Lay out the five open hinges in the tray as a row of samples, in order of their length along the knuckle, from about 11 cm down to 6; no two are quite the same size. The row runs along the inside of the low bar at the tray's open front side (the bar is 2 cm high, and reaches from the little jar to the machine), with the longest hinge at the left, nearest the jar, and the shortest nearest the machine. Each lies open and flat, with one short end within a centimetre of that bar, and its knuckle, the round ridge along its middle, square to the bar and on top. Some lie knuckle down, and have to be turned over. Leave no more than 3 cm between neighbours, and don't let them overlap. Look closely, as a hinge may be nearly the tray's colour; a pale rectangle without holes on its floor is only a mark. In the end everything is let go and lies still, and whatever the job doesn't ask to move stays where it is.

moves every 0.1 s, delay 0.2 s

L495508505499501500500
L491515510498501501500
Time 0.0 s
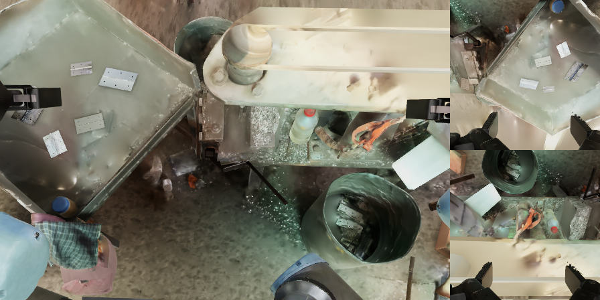C569 R583644321502589545400500505088 L421640327502587550400502502088

L481532520495503501500
L475542526493504501500
L467553532491505501500
L467554533491505502500
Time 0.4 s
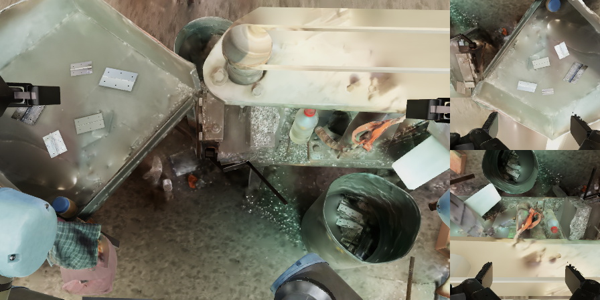C569 R583644321502589545400500505088 L415650333503589545400501505088

L466556534491505502500
L466556534491505502500
L465557535491505502500
L466555535491505502500
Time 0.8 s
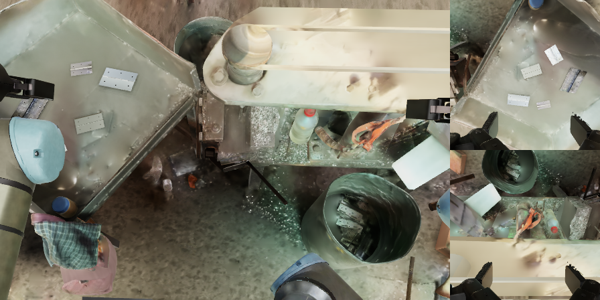C569 R583644321502589545400500505088 L403670345503594535401499511088

L466555535492505502500
L466555535492505502500
L465556535491506502500
L465556535491506501500
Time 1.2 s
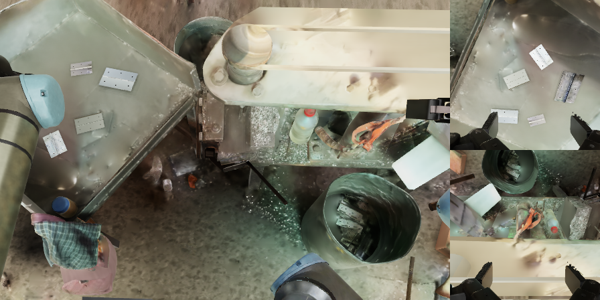C569 R583644321502589545400500505088 L391691358503597524402498518088

L465555535491505501500
L466555535492505502500
L466555535491505502500
L466556534491505502500
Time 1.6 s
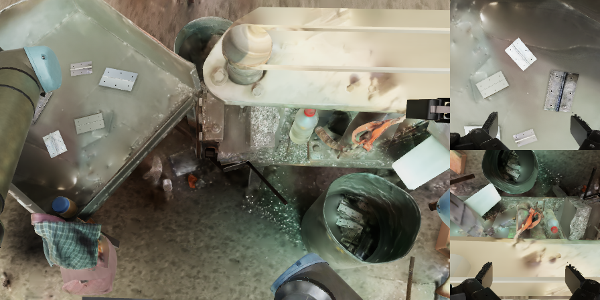C569 R583644321502589545400500505088 L378711371502599512403499525088

L470547529492504501500
L475539524494504502500
L483525515496503501500
L489518511497502501500
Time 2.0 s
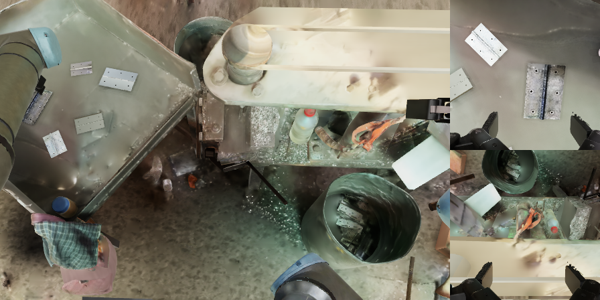C569 R583644321502589545400500505088 L368729382501600502405500531088

L495508504
L497504502
hold
hold
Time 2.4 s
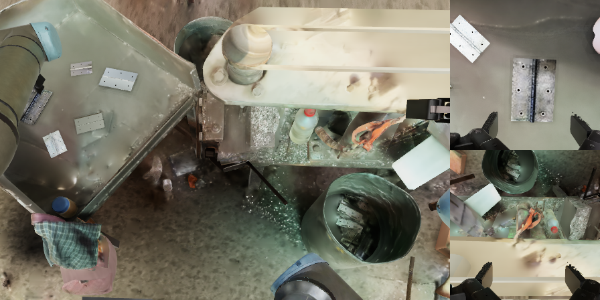C569 R583644321502589545400500505088 L365733384500600500405500532088

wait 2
L498513498500501500495
L497525496500503500495
L497534495500503500495
L498532496500503500500
L499526498
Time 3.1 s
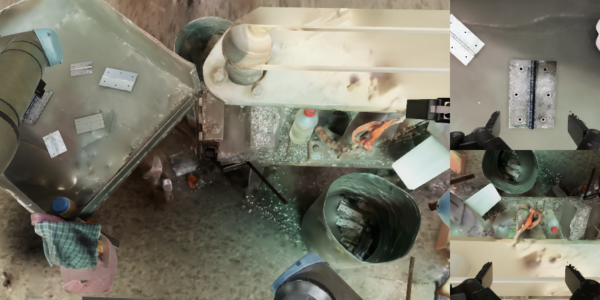C569 R583644321502589545400500505088 L364740383500600500406500535082

L499520499
L500512499
L500508499
L500503499
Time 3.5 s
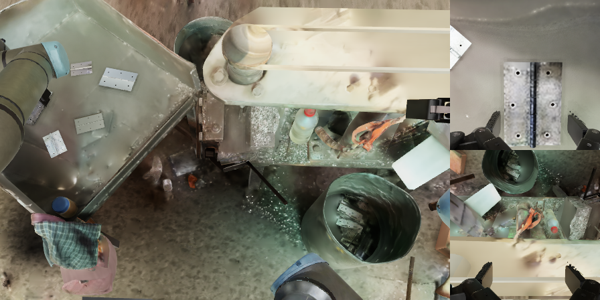C569 R583644321502589545400500505088 L364748383500600500407500536082

L500502500
hold
hold
hold
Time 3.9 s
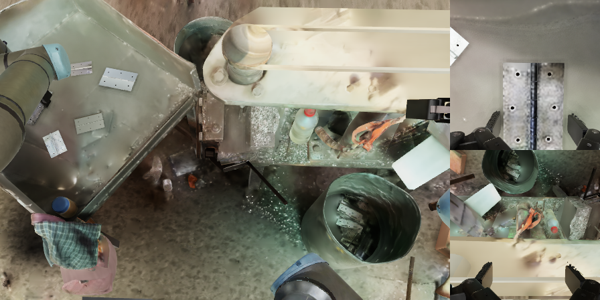C569 R583644321502589545400500505088 L364749383500600500407500536082

hold
L500500500500500500471
L500500500500500500471
L500500500500500500472
L500500500500500500482
L500498500500500500482
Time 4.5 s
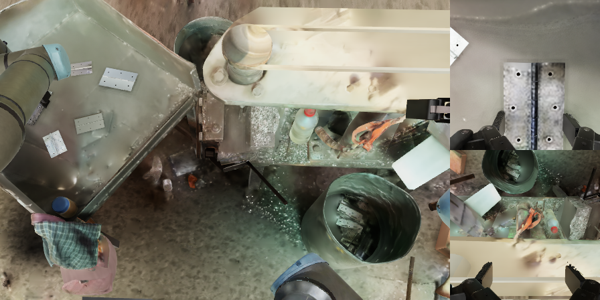C569 R583644321502589545400500505088 L364749383500600500407500536072

L500496500500500500482
L506488492500494500490
L511480485500489500490
L522475468501477500490
L529476458501470500490
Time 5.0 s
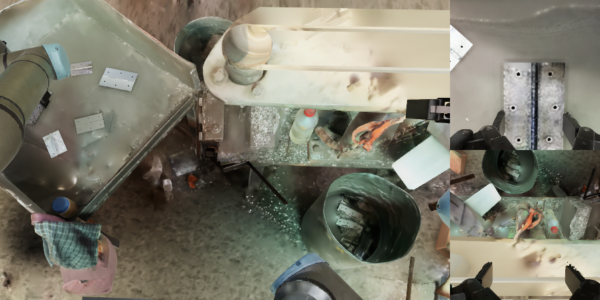C569 R583644321502589545400500505088 L365746380500600499405500530072

L537480448501463500490
L539485446500462500490
L540491444500460500490
L539494444500460500490
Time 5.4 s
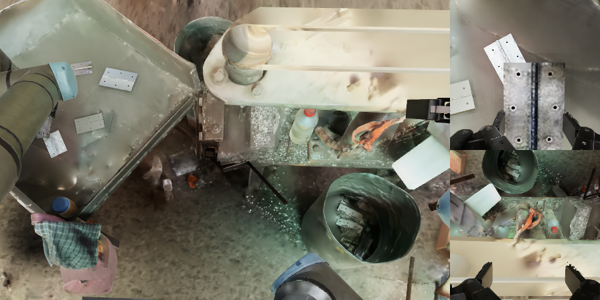C569 R583644321502589545400500505088 L377740362500600499401500488072

L539497444501460500490
L539498444501460500490
L533498453501467500490
L527498462500473500490
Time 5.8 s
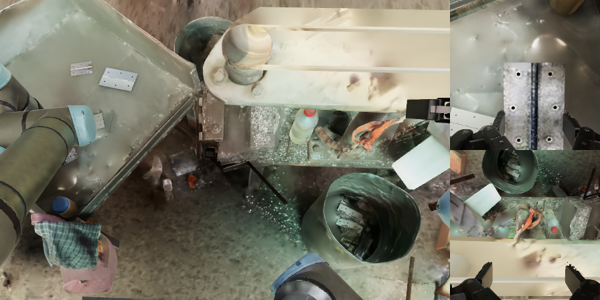C569 R583644321502589545400500505088 L391738341500600500420500440072

L518498475500486500490
L513499483500494500490
L506499493
L503499498
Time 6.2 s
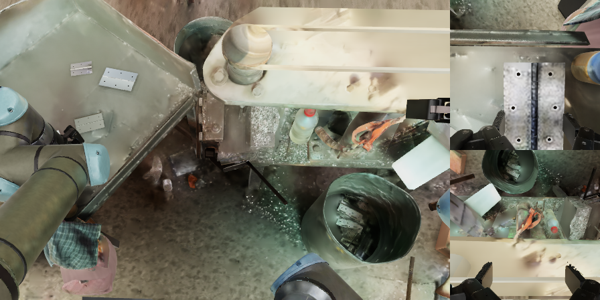C569 R583644321502589545400500505088 L399738330500600499436500423072

hold
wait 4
L503510498
L507521496
L508528495
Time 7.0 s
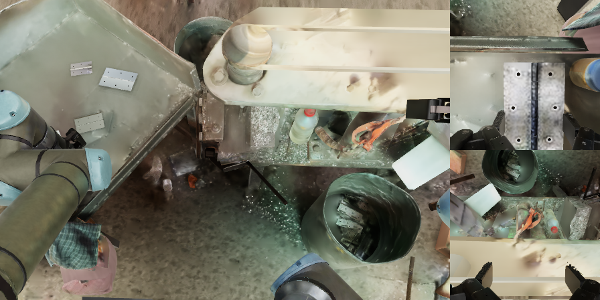C569 R583644321502589545400500505088 L400738329500600500436500423072

L507525496
L504517498
L502512498
L500506499
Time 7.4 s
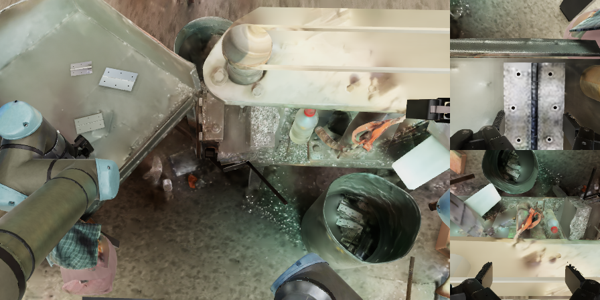C569 R583644321502589545400500505088 L402747328500600500436500423072

L500503499
hold
hold
hold
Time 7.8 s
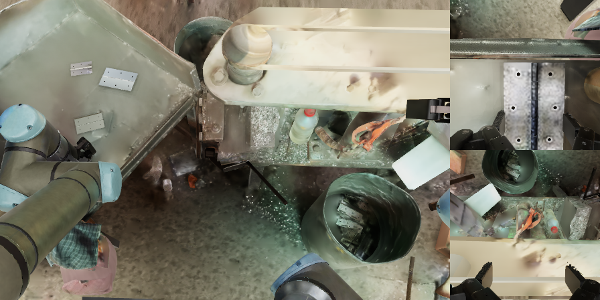C569 R583644321502589545400500505088 L403748328500600500436500423072

hold
L500500500500500500514
L500500500500500500507
R490501499502497501500 L500496500500500500507
R479503498504494502500 L500491500
R457506496508487503500 L502482511500497500500
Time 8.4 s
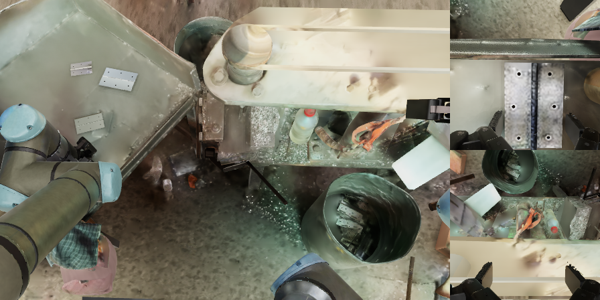C569 R583645321501589546400499504088 L403748328500600500436500423081

R443508494510483504500 L504476521501495500500
R430509492513478506500 L509472543501491500500
R426509492514477506500 L513473556500489500500
R424510492515477506500 L516479570500486500500
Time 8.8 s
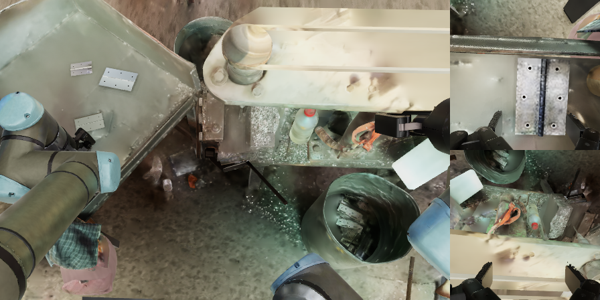C569 R564647320487583555401495484088 L404741335500600500440500420079

R424510492514477506500 L517485572500486500500
R424510491514477506500 L517491575500485500500
R424509491514477506500 L517495575499485500500
R424509491514477506500 L517499575499485500500
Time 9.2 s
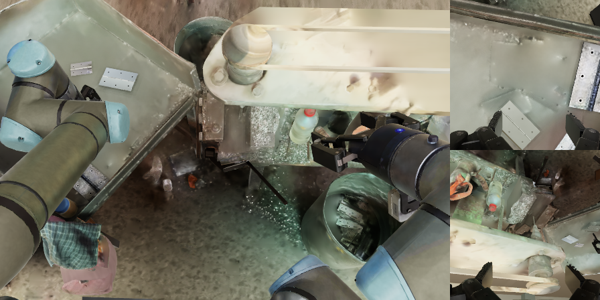C569 R536651317463570561411493454088 L410734361500600500456500410079

R425509491514477506500 L517500574500485500500
R436508492512480505500 L514501563500487500500
R447508493510484505500 L511501552500489500500
R466505496506489503500 L507501533500495500500
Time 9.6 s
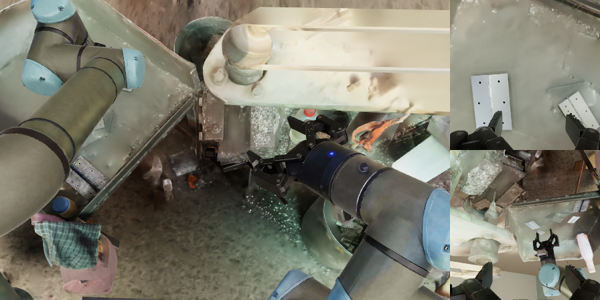C569 R509654314441555559428498430088 L416733388500600500474500404079

R476504497504493502500 L506501523
R490502499501497501500 L503501509
R495502500 L501501504
hold
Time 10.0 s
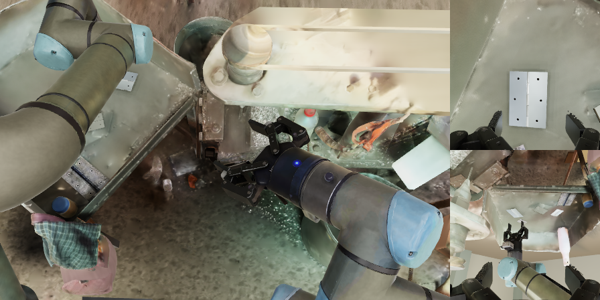C569 R499655312433550556436501423088 L419733398500600500478500403079

hold
hold
hold
L500512500
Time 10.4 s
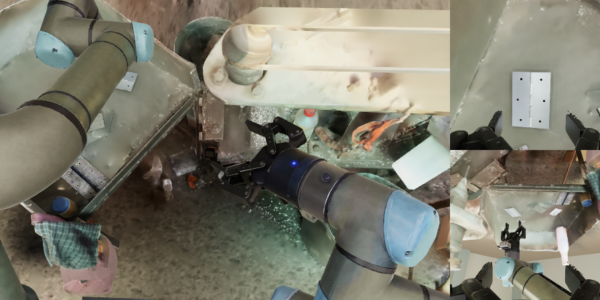C569 R499656313433550555436500423088 L419733398500600500478500402079

L501524501
L502533501499501500500
L502533501
L501526501
L501520500
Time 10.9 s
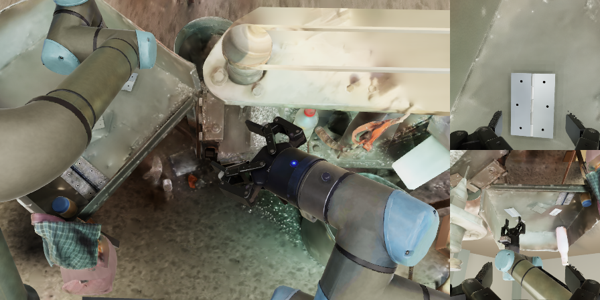C569 R499656313433550555436500423088 L419743399500600500477500403079

L501512500
L501509500
L501504500
L500502500
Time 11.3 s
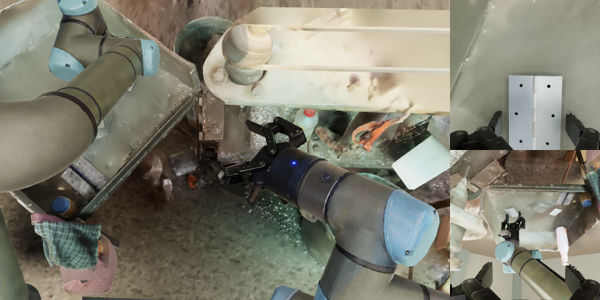C569 R499656313433550555436500423088 L419748399500600500477500403079

hold
hold
hold
L501500500500501500466
L501500500500501500466
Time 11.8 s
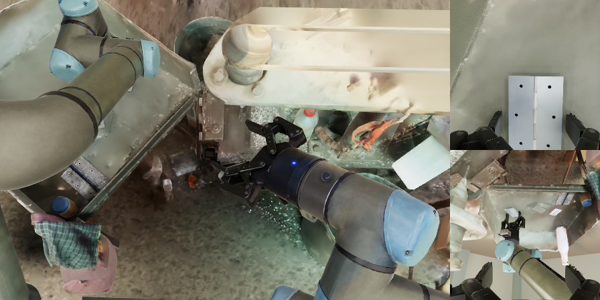C569 R499656313433550555436500423088 L419749399500600499477499403079

R490503502 L500500500500500500466
R480507504 L500500500500500500482
R460515509 L500498500500500500482
R447520513 L500495500500500500482
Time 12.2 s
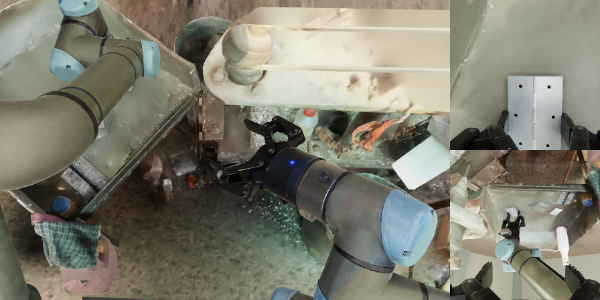C569 R496656313433550555436500423088 L419749399500600499477500403063

R434526516 L496482491499502498490
R431527517 L492469484498505495490
R430527519 L483452467496510489490
R430527520 L477444456493513485490
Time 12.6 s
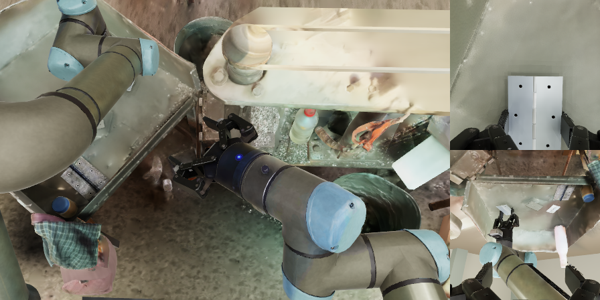C569 R474664319433550555436500423088 L418744396503600498474499403063

R431528521 L471438445492516482490
R432529521 L470439443491518482490
R433530523 L469445442492518481490
R433530524 L469451442492517481490
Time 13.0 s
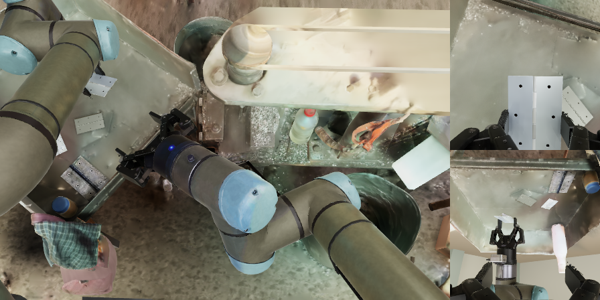C569 R449674327433550555436500423088 L409724377522596485456496411063

R434531526 L474463451493514484490
R435532527 L478470459494512487490
R438533530 L486481474497507493490
R440534532 L489487482499503497490
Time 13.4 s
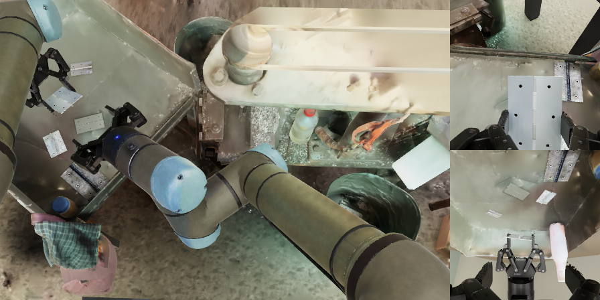C569 R424685337433550555436500423088 L399709359537588470439499421063

R451530529 L496494493
R460526525 L497497496
R475517517
R484513512
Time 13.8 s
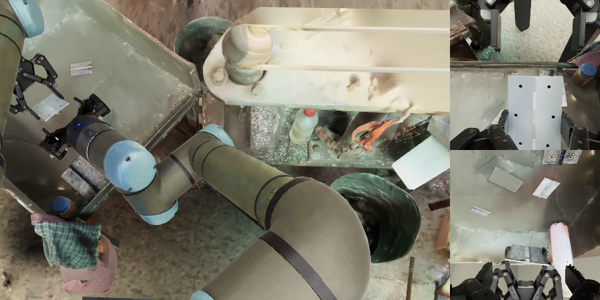C569 R405696348433550555436500423088 L397706354538586468436499423063

R494506505
R497503502
hold
hold
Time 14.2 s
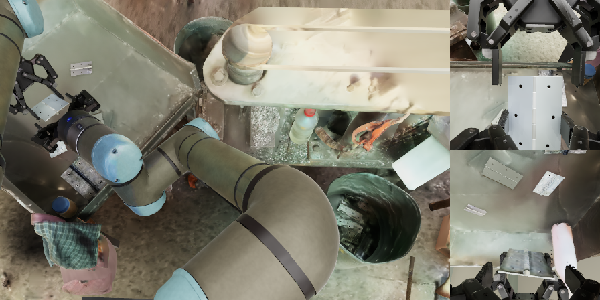C569 R401699351433550555436500423088 L396706354538587468436500423063

R500501500500500500460
R500502501500500500460
R500501501500500500460
R500500500500500500475
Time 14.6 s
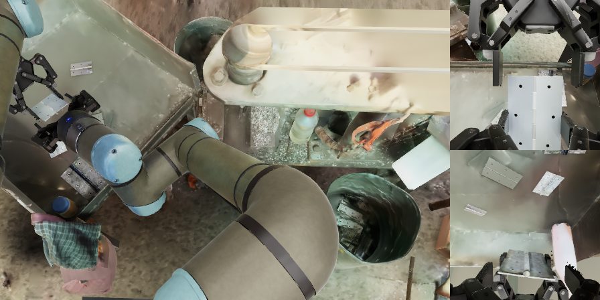C569 R401699351433550555436500423070 L396706354538587468436500423063

R499500499500499500481 L502499501
R499500499500499500481 L502499500
R499500499500500500481 L502499500
L502500501
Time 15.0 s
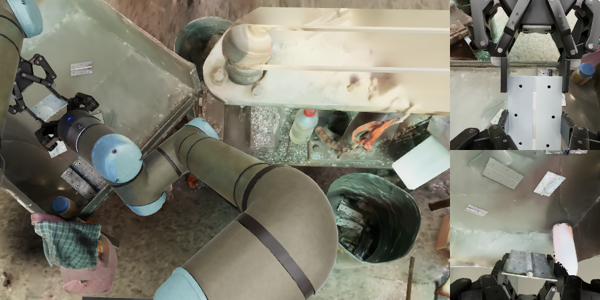C569 R401699351433550555436500423064 L396706354538587468436499423063

L502500501
L502500501
L502500501
L502500501
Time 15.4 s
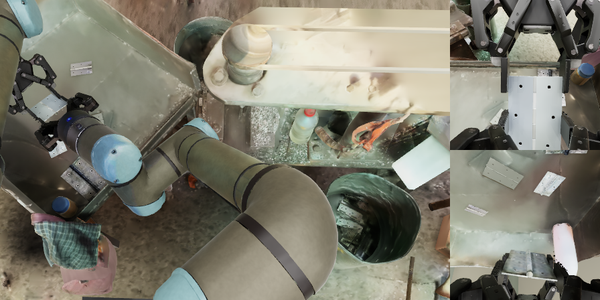C569 R401699351433550556436500423064 L396706354538587468436499423063

L502500501
L502500501
L502500501
L502499501500500499524
L502499501500500499524
R499500499494504505490 L502499501500500499524
R499500499487509510490 L500500501500500500515
R499500500475518520490
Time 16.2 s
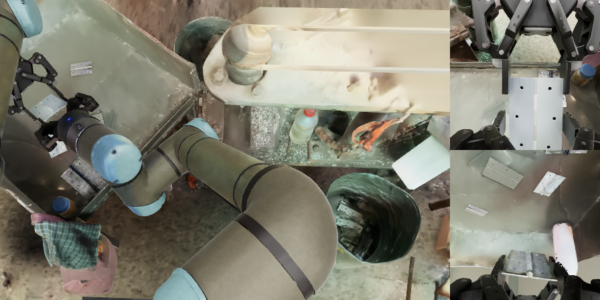C569 R401699351433550556435498424064 L396706354539586468436500423085

R500500500467524527490
R500498500459531534490
R500499500457532536490
R501499501455534537490
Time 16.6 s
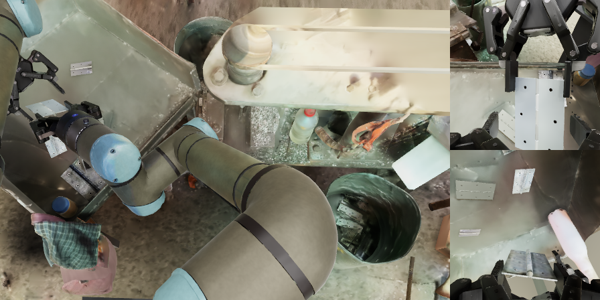C569 R401700351433550555426451454064 L396706354539586468436500423087

R500497500456533537490
R501499501455533536490
R500497501456533536490
R501497501456533536490
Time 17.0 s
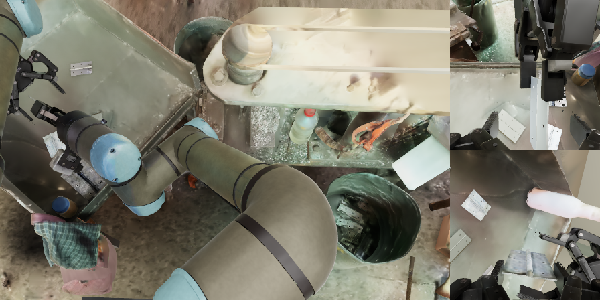C569 R401700350433550555454414523064 L396706354539586468436500423087

R500496500456534537490
R501496500456533537490
R501496500456533536490
R501497500463528531490
